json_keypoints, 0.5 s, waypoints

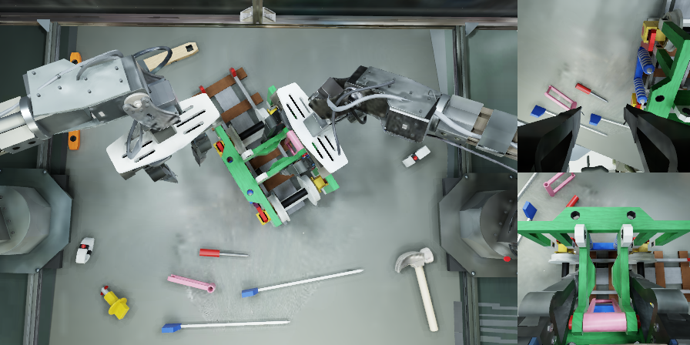R 113 -34 151, -26 43 -87, 85 53 1, 53. L 82 107 220, -23 -9 -97, 54 -84 -5, 36. Camera -4 0 845, 13 -1 -99, 1 -100 1
{"right": {"points": [144.1, -85.7, 255.0, 82.4, -53.5, 150.7, 144.3, -15.1, 151.4]}, "left": {"points": [109.9, 117.8, 336.1, 96.8, 83.5, 218.5, 66.9, 130.3, 221.4]}}

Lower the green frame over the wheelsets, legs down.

{"right": {"points": [144.0, -86.0, 245.0, 99.2, -43.6, 140.8, 127.2, -26.3, 141.0]}, "left": {"points": [110.0, 117.7, 336.1, 97.0, 83.2, 218.5, 66.7, 130.7, 221.4]}}
